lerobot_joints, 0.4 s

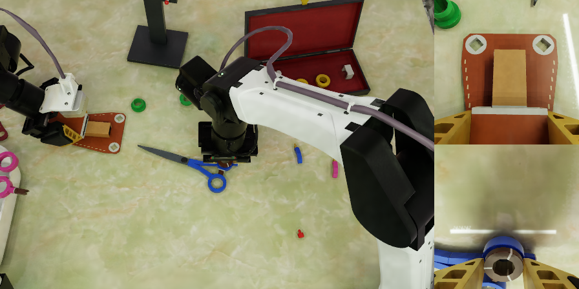R joints 43 120 88 -58 0 42, 289 -42 27, -1 -1 -100, 0 -100 1, 30. L joints 5 121 81 -58 36 104, 361 248 27, -5 -60 -80, -100 7 0, 50. Camera 2 3 707, 42 -4 -91, -2 -100 4
{"right_j1.pos": 42.7, "right_j2.pos": 120.3, "right_j3.pos": 88.3, "right_j4.pos": -58.3, "right_j5.pos": -0.1, "right_j6.pos": 42.1, "right_grip.pos": 32, "left_j1.pos": 5.4, "left_j2.pos": 120.6, "left_j3.pos": 80.7, "left_j4.pos": -57.6, "left_j5.pos": 36.3, "left_j6.pos": 103.6, "left_grip.pos": 54}

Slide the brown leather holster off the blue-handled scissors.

{"right_j1.pos": 42.7, "right_j2.pos": 120.3, "right_j3.pos": 88.3, "right_j4.pos": -58.3, "right_j5.pos": -0.1, "right_j6.pos": 42.1, "right_grip.pos": 0, "left_j1.pos": 5.4, "left_j2.pos": 120.6, "left_j3.pos": 80.6, "left_j4.pos": -57.6, "left_j5.pos": 36.4, "left_j6.pos": 103.5, "left_grip.pos": 41}
